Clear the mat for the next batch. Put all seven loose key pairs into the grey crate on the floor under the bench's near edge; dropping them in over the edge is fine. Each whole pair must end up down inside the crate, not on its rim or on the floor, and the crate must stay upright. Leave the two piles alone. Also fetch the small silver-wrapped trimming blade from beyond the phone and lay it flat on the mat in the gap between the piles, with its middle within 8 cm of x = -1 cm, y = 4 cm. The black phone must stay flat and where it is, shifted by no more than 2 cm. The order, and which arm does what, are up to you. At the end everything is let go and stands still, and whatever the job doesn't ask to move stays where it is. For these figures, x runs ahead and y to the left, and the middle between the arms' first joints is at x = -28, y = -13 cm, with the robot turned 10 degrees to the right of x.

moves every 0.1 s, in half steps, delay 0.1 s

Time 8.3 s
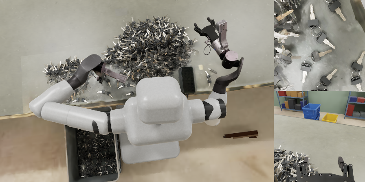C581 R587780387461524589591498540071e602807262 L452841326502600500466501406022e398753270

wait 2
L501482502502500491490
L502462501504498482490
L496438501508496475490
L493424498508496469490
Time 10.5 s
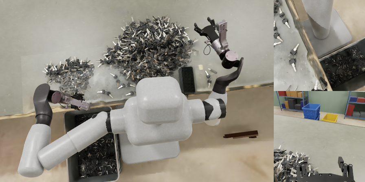C581 R587780387461524589591498540071e602807262 L425820283535594497473507404022e407721215

L471512437474500505490
L473514439477498506490
L475516438477498508490
L475516438480498510490e501470518
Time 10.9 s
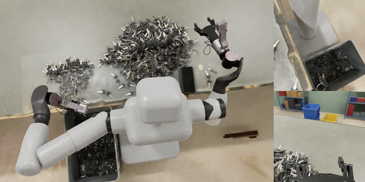C581 R587780387461524589591498540071e602807262 L419823270531593482474490404022e407717217

L486510462487498506490e501470520
L486508464489500507490
L487510466489500507490
L491510467491498506490
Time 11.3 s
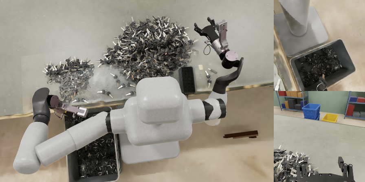C581 R587780387461524589591498540071e602807262 L416825262526593474475480405022e408713220

L493508473493498506490
L494506479495500503490e502482514
L495504483495500503490e500482516
L495502481493500504490
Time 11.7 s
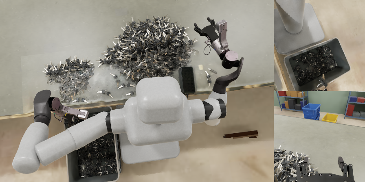C581 R587780387461524589591498540071e602807262 L414827258523593470477475406022e408711221

L495504483
L496504485497500503490
L496504485497500503490
L498502492497500503520
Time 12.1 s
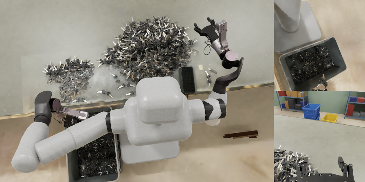C581 R587780387461524589591498540071e602807262 L413828255521592468477472407022e408710222

L499500496498500501520
L501500498500500500516
hold
hold
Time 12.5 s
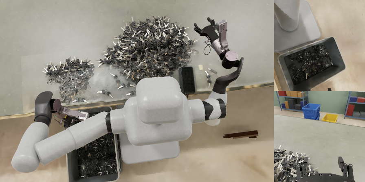C581 R587780387461524589591498540071e602807262 L413828254520592467478471407041e408709222

hold
hold
hold
hold
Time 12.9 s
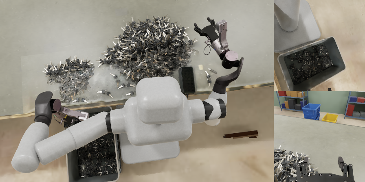C581 R587780387461524589591498540071e602807262 L413828254520592467478471407041e408709222

hold
hold
hold
L507500525501498502500
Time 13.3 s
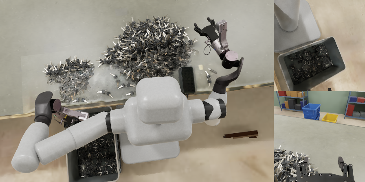C581 R587780387461524589591498540071e602807262 L413828254520592467478471407041e408710222

L515500550501496504500
L524500568505496505500
L526500574508496506500
L527498569507496504500e481518528
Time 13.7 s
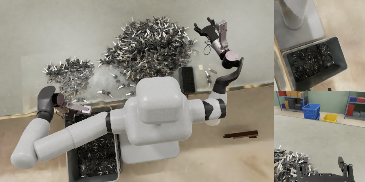C581 R587780387461524589591498540071e602807262 L416828263518593469483472406041e405713224

L531498568510494506500e483516527
L530500566510492508500
L534500563510492506500
L539498562509492504500
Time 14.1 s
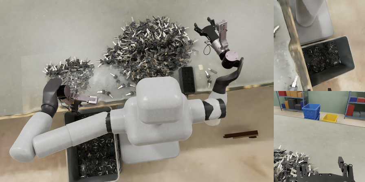C581 R587780387461524589591498540071e602807262 L421828276514596475490477403041e402718229

L546496562509492504500
L545496558510492506500
L548500555510494506500
L552502554510494506500e484540540
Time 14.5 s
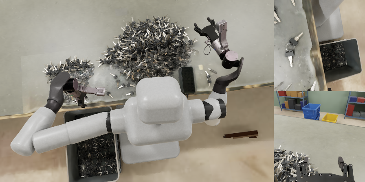C581 R587780387461524589591498540071e602807262 L429828288511598482498482402041e398725234

L551504551509494504500e484540542
L532504527
L526508520504498501500
L523510523505496505500
